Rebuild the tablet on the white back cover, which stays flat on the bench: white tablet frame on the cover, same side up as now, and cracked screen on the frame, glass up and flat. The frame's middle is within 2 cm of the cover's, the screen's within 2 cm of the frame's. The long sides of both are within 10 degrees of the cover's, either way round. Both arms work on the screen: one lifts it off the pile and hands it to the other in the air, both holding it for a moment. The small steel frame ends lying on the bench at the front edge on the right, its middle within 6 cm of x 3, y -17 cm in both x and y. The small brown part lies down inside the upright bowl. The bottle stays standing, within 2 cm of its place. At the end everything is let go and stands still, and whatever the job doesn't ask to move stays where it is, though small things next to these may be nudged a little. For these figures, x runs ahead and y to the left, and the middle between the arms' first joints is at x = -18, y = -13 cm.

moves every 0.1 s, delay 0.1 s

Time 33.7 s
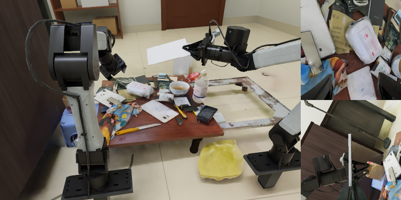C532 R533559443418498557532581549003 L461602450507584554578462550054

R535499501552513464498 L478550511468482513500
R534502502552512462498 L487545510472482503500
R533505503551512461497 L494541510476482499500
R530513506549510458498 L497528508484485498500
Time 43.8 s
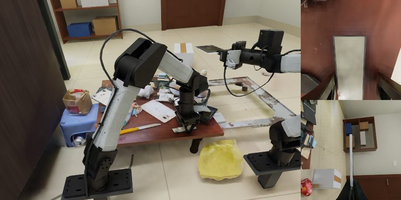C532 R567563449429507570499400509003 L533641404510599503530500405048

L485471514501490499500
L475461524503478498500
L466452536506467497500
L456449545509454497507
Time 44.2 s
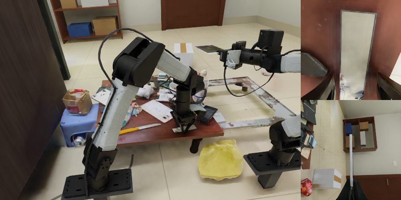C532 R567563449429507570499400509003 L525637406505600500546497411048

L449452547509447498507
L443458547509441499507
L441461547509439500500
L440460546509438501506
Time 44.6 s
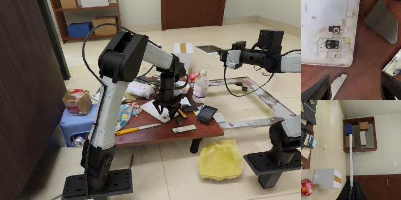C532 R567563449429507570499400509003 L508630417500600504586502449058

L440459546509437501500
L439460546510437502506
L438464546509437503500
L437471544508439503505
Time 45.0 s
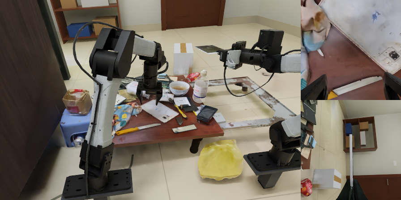C532 R567563449429507570499400509003 L491620430493600507599506511066

L437480542506440504500
L440489539504448504500
L443495539504456504500
L449505538504470503500
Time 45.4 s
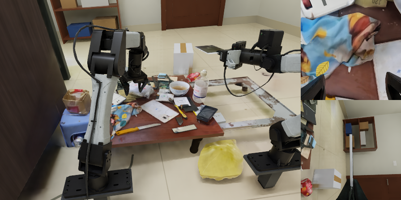C532 R567563449429507570499400509003 L474617444487599503578508562069

L453513537503480503500
L460516531502490503500
L465516526502495503500
L473509519502498502500
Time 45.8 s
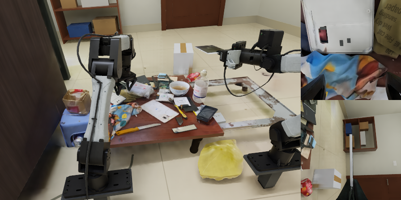C532 R567563449429507570499400509003 L463624454486599501566509575069

L479503516502500502500
L485497512503501502500
L488495507502502502500
L490494505502501502500
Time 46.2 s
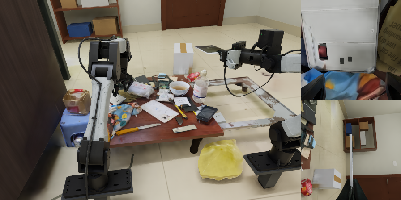C532 R567563449429507570499400509003 L460627457486599501565508576069

L490494505502501502500
L489494505502501502500
L490494505502501502500
L491495504
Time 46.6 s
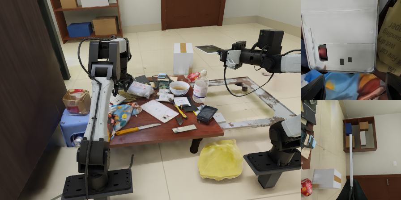C532 R567563449429507570499400509003 L459626457486599502565508575069

L494497502
L497499501
hold
hold
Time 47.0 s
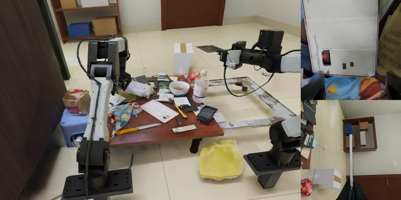C532 R567563449429507570499400509003 L458625458484599503566508575069

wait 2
L500503500
L500507500
L501514501
L502522499498500501500
L502530495496500501500
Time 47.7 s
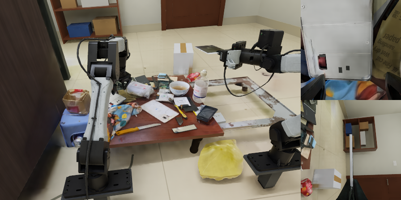C532 R567563449429507570499400509003 L458626461484598507566505575069

L503533493495500501500
L504527492495500501500
L503520491496500501500
L502514491
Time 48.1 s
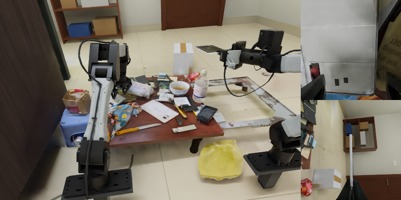C532 R567563449429507570499400509003 L457634461483598505566508575069

L502510490497501500500
L500506488498504500500
L497504486499508500500
L492499481499514501500
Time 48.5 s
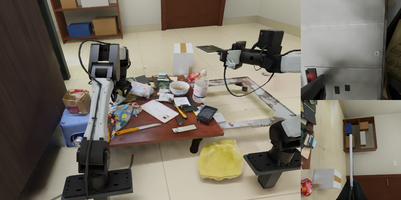C532 R567563449429507570499400509003 L457638459483598504568509573069

L487496477500519501500
L482497474499523501500
L478498472498526501500
L478499474498527501500
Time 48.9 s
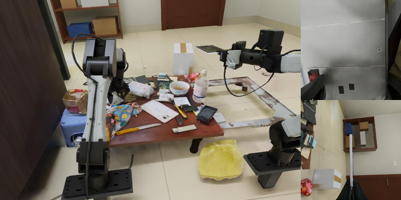C532 R567563449429507570499400509003 L453638455483598510579508561069

L479499475498529500500
L483500478498527499500
L487499480499525499500
L494498484499519498500
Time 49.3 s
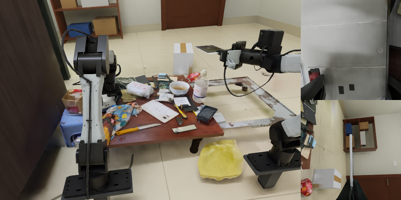C532 R567563449429507570499400509003 L443638450483597515592510537069

L498497486499514498500
L502493489499510498500
L504489489500507498500
L503483487502509501500
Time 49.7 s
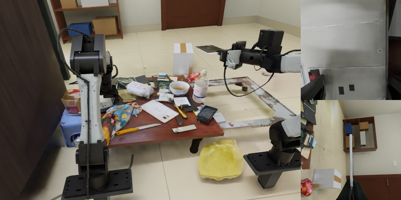C532 R567563449429507570499400509003 L441638448485598516596510526069

L501477485504513504500
L496472484510522510494
L491470483514529515494
L487473476515537520490
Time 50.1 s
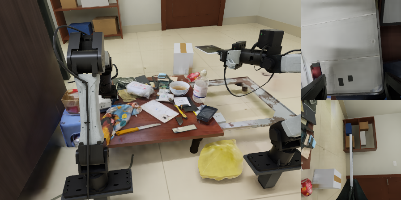C532 R567563449429507570499400509003 L439634446482594528598516511064

L485478472515542524493
L485483468513546527490
L487487467512548529493
L490488468512550529489
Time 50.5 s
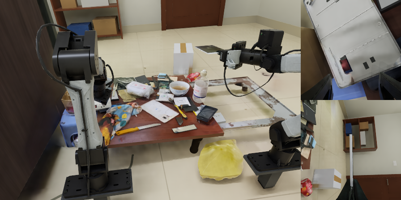C532 R567563449429507570499400509003 L430629440474579556588543480051

L495490469512552528492
L500491472512553527490
L505492475513554527493
L511498482513550523493
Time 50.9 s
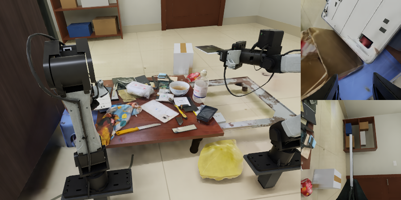C532 R567563449429507570499400509003 L419626433482563575557569456037

L516502487512546520500
L522512496509536513500
L524525500505528507500
L525530502502519502500
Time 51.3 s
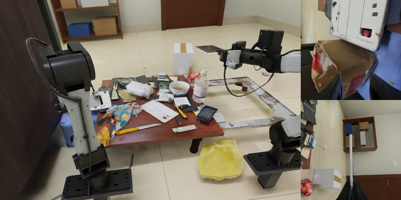C532 R567563449429507570499400509003 L418626434497552585525583450033

L521529501500512499500
L519522499500508497500
L518517498499507496500
L517510496499506496500
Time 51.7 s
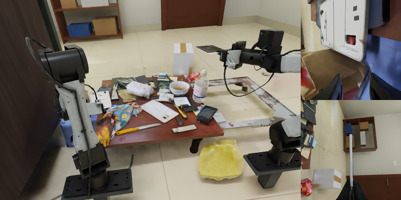C532 R567563449429507570499400509003 L418634436501552586521584449033

L517505496500506496500
L517501497501505497500
L516501497501505497500
L517502496500505496500
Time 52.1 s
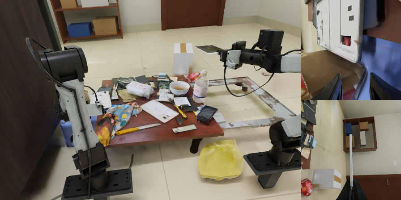C532 R567563449429507570499400509003 L418634436501552586521584449033

L517502496500505496500
L515502496500505496500
L510500498501503497500
L505498499
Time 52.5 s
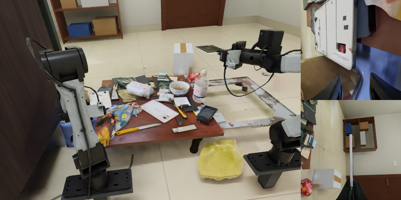C532 R567563449429507570499400509003 L422636435506552585521583448033

L502498500
L501498500
L500498500
L499498500
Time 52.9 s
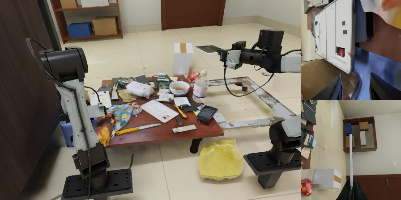C532 R567563449429507570499400509003 L423636435507552585522583448033

L499498501
L499497501
L499498501
L499498501
L499498501
L499498501
L499498501
L499498500
L499498500
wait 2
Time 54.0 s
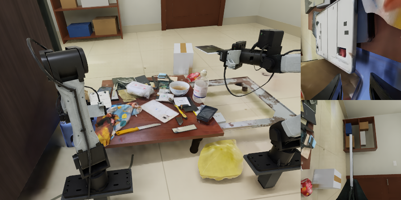C532 R567563449429507570499400509003 L423635435507551586522583449033

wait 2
L499501501499499501500
L499501503499499502500
L499501506498497504500
L498501509498496506500
L497501512497494508500
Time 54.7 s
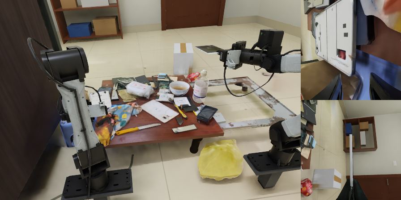C532 R567563449429507570499400509003 L424636436505553585520583447033

L494501515498493508500
L491501517498493507500
L489502517499494506500
L490506515499495504500
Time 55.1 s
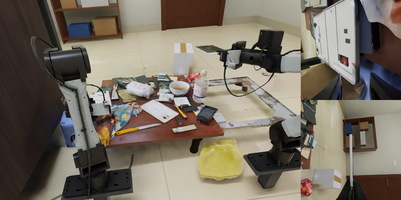C532 R567563449429507570499400509003 L424634440498554584515584447033

L492512512498496502500
L493512511498497501500
L494510512
L494508512
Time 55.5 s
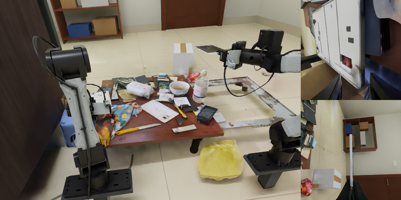C532 R567563449429507570499400509003 L423636442495554584515583447033

L495509510
L496508508
L496508507
L496506507
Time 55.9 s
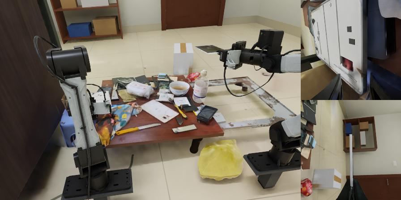C532 R567563449429507570499400509003 L423637443495554584515583447033

L496506506
L496506506
L496506506
L497505504
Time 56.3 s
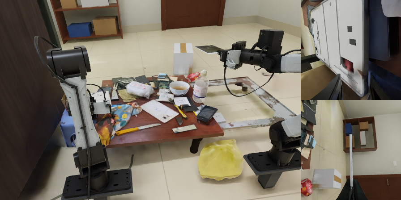C532 R567563449429507570499400509003 L422638444495555584515583447033

L498503502
L499501501500500500495
L500501501500500499495
L500500501500500500493
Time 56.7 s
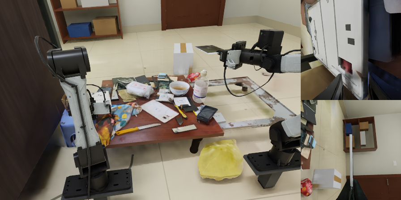C532 R567563449429507570499400509003 L422639445494555583515583447028

L500500500500500500493
L500500500500500500493
L500500500500500500493
L500500500500500500493
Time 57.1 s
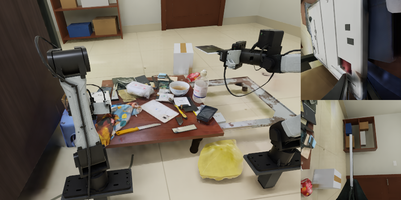C532 R567563449429507570499400509003 L422639445494555584515583447020

L500500499500500500495
L501502498499500499493
L501503497498500499506
L501503497
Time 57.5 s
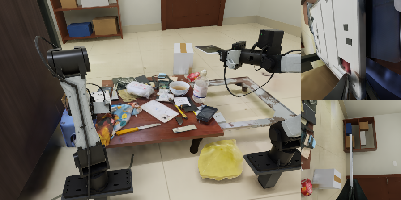C532 R567563449429507570499400509003 L422638446494554584515584448019

L501503497
L501503497
L501502498
L501502498
L501502498
L501502498
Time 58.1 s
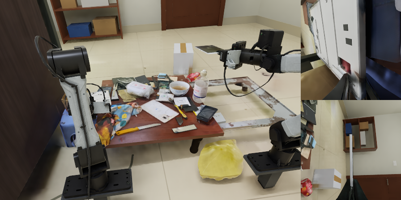C532 R567563449429507570499400509003 L422638446494554584515584447019

L501501498
L501501498
L501502498
L501502498
L501502498
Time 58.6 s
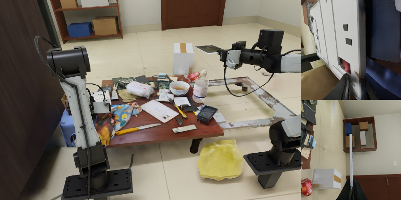C532 R567563449429507570499400509003 L422638445494554584516583447019

L501502498
L501502498
L501502498
L501502498
L501502498
L501502498
L501502498
L501502498
L501502498
L501502499
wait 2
L500501499
L500500499501500500500
L500500498
L500498498502500501500
L500496499503500501500
L500495499504500501500
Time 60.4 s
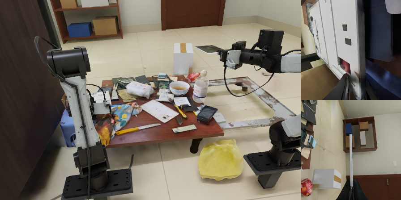C532 R567563449429507570499400509003 L422638444494553584515584448019

L499492501505500501500
L499489502506500501500
L498486504506500501500
L498484506507500501500
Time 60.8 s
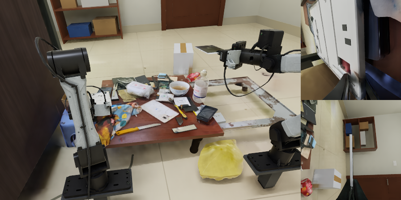C532 R567563449429507570499400509003 L423638442493552585515585449018

L498481507508500502500
L497479508509500502500
L497477510510500502500
L497475511511500502500
